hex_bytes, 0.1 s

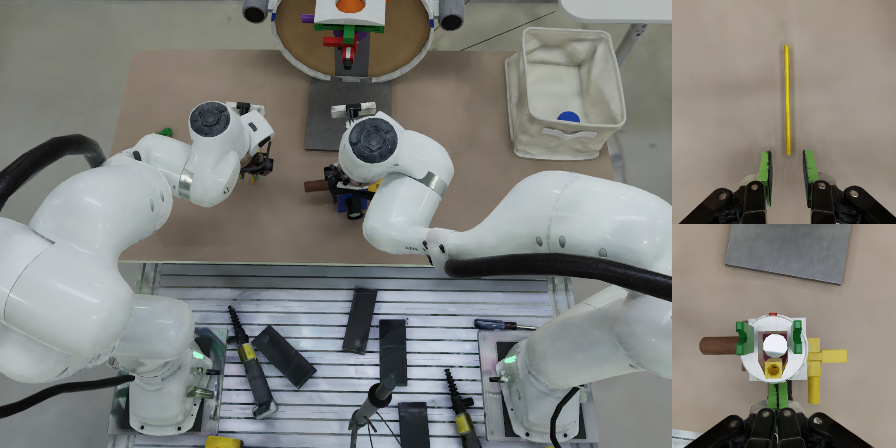R 24 1004 570, -5 93 38, 99 0 14, 0. L -212 1121 647, 3 97 26, 99 0 -12, 29. Camera 1165, -1 91 42, 100 1 0

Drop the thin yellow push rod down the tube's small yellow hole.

800800800800800800FED805804819800800800AB6
